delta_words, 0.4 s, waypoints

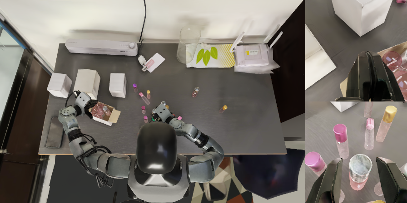R 5 968 306, -61 51 61, 71 1 70, 36. L -284 956 353, 58 57 59, 72 -1 -69, 0. Camera 1053, -1 94 35, 100 1 0

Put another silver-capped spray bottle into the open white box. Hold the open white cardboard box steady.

R left 5 up 9 away 5 tipaway 2 tipleft 2 close 21 L left 1 down 13 near 3 tipaway 0 open 1
